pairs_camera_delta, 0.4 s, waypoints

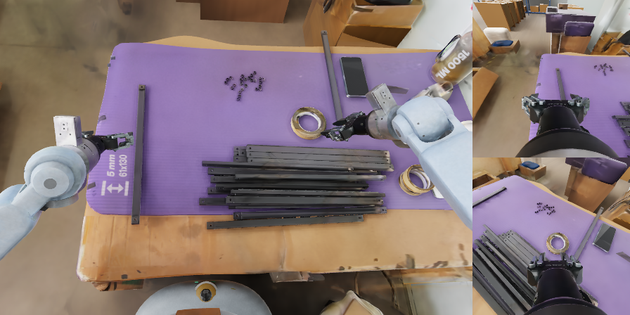R 273 -85 874, -34 -3 94, 78 -57 26, 49. L -337 -70 812, -4 -33 94, 100 2 5, 103. Camera 863, 9 -39 -91

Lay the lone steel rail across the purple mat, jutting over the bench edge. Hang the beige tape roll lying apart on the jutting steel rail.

R: position x=-29 y=-10 z=+17 rotation rx=-9.8 ry=+5.6 rz=-8.9 grip=-1 | L: position x=+55 y=+46 z=-12 rotation rx=-13.1 ry=-3.3 rz=-4.7
